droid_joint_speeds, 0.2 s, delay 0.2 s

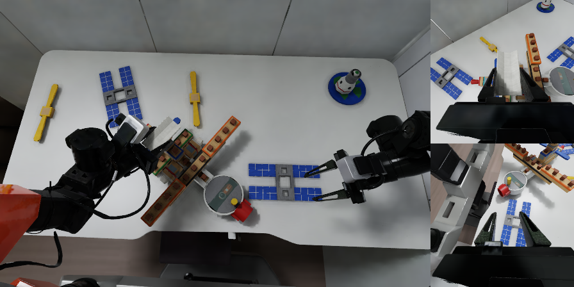R joints -3 121 -79 67 53 -118, 276 -185 154, -24 77 -59, 96 28 -3, 45. L joints -17 105 -25 -54 -17 11, 369 168 142, 71 -50 -49, -59 -81 -1, 43. Camera 178 23 690, 32 2 -95, 8 -100 0

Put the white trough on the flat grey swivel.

[0.00, 0.00, 0.00, 0.00, 0.00, 0.00, 0.53, 0.00, 0.05, 0.03, -0.08, 0.00, 0.00, 1.00]
